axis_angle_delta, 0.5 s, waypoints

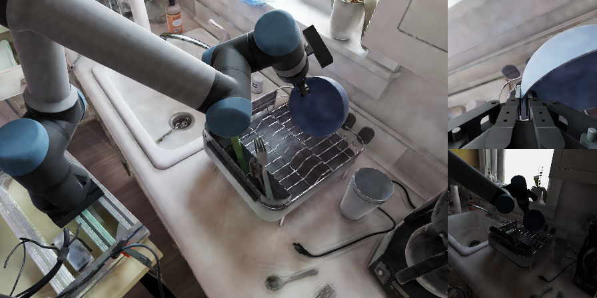R 592 -367 206, 62 0 -78, -42 -84 -34, 6. Camera 5 -588 683, 47 39 -79, 64 -77 0

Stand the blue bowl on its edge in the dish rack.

position: 0.2 0.0 -0.2; rotation: 0.42 -0.56 -0.71 4.4; gripper: 0.0
